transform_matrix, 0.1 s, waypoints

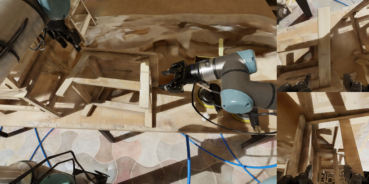R 479 46 205, 4 85 -53, -100 2 -4, 66. L 487 415 347, 8 0 -100, 19 98 1, 65. Camera 77 -3 761, 50 21 -84, 22 -97 -11
right matrix: 0.023 -0.999 0.038 0.479 -0.531 0.020 0.847 0.046 -0.847 -0.039 -0.530 0.205; gripper: 0.066
left matrix: -0.979 0.187 0.076 0.487 0.187 0.982 -0.004 0.415 -0.076 0.010 -0.997 0.347; gripper: 0.065

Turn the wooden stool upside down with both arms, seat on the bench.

right matrix: 0.025 -0.999 0.038 0.463 -0.536 0.018 0.844 0.047 -0.844 -0.042 -0.535 0.185; gripper: 0.065
left matrix: -0.965 0.183 0.190 0.485 0.181 0.983 -0.028 0.415 -0.192 0.007 -0.981 0.333; gripper: 0.066
